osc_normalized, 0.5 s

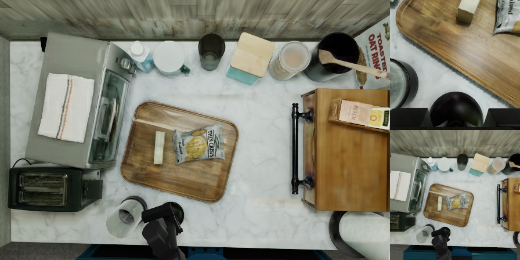R 234 135 56, 45 15 -88, 33 -94 1, 21. Camera 510 38 1059, 4 1 -100, 1 -100 -1

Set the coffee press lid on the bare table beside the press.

[-0.001, -0.001, -0.002, 0.003, 0.008, -0.004, 0.71]
